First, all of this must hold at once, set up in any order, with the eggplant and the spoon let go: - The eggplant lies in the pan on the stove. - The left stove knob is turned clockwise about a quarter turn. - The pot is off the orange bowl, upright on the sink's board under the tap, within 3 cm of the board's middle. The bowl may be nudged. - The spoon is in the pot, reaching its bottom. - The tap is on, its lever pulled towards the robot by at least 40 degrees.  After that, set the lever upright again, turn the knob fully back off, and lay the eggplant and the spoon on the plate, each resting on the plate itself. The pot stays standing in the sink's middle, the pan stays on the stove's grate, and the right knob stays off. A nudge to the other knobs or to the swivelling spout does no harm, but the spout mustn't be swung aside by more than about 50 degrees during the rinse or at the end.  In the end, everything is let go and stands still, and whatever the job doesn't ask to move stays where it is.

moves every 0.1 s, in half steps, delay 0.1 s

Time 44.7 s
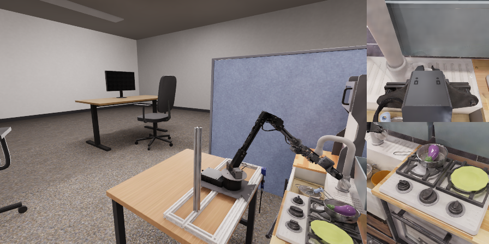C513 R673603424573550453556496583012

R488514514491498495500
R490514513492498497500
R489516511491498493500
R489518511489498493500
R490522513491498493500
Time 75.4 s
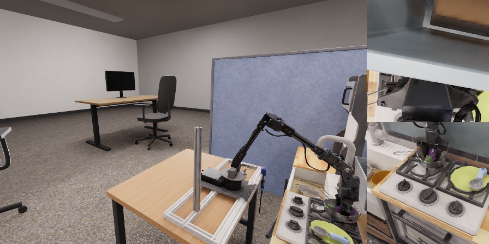C513 R639613383512599496545498589032

R500500500500500500493
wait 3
R501486496
R501474492
R501450494
R499430494
R483432480498502496490
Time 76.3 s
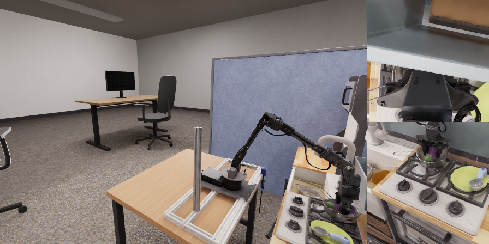C513 R639609383510599497545498589032

R461450463498506496490
R453464460500508500490
R447480462500508500490
R443490461500508500490
R438494457502510500490
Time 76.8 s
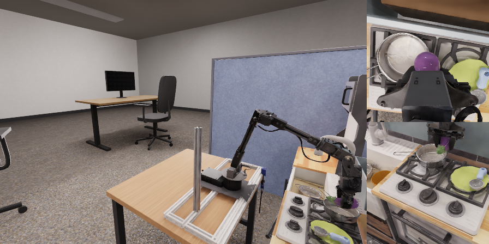C513 R629599374512599494548499588032

R460494473502508500490
R462502473500506500490
R454510468500504500490
R447512462500508498490
R465506476500506498490
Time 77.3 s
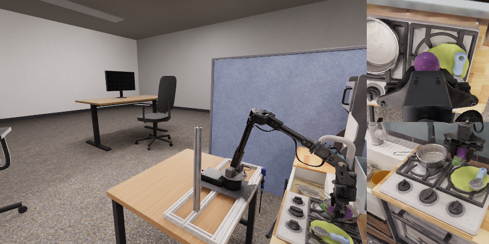C513 R617600365510599495553499585032

R489518493
R500528500
R498532502
R498530502
R500526502
